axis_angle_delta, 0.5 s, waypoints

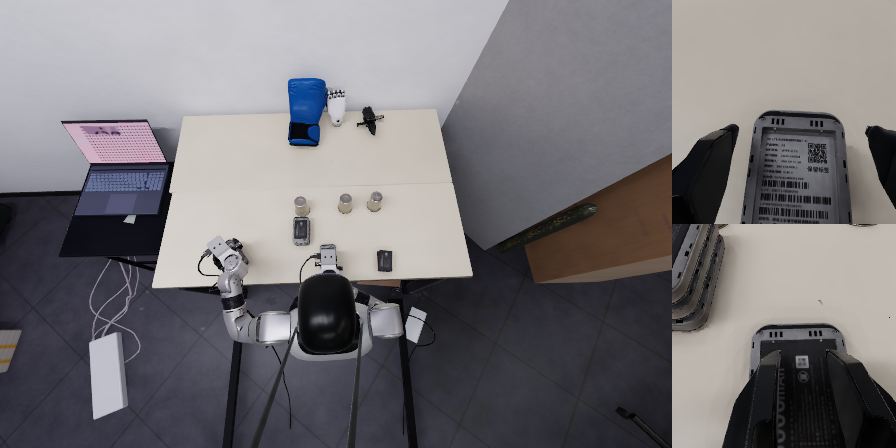R 254 2 30, 85 0 -53, -1 -100 -2, 27. L 282 373 83, 64 50 -59, 62 -78 0, 73. Camera 0 -15 1006, 35 -2 -94, -6 -100 0

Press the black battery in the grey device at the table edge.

right position: -0.6 0.3 -0.9; rotation: -0.24 0.93 0.29 3.9; gripper: 2.2
left position: 0.0 0.0 0.0; gripper: 7.3
